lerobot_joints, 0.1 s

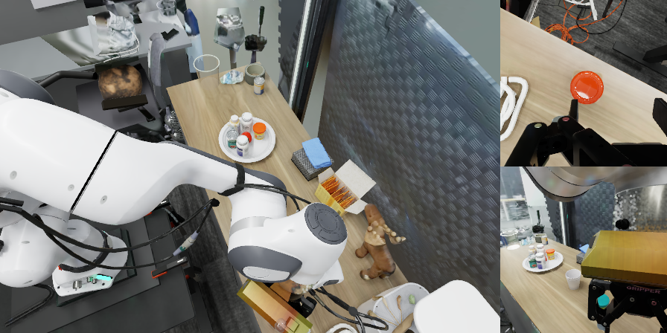R joints -15 8 -17 -119 -13 120 -55, 434 -323 155, -23 -14 -96, -50 87 -1, 76. Camera 355 -364 873, 19 48 -85, 93 -37 0
{"j1.pos": -14.8, "j2.pos": 7.9, "j3.pos": -16.8, "j4.pos": -118.9, "j5.pos": -12.9, "j6.pos": 119.8, "j7.pos": -54.7, "grip.pos": 86}

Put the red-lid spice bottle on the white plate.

{"j1.pos": -15.7, "j2.pos": 9.8, "j3.pos": -17.1, "j4.pos": -116.8, "j5.pos": -12.0, "j6.pos": 120.0, "j7.pos": -57.6, "grip.pos": 86}
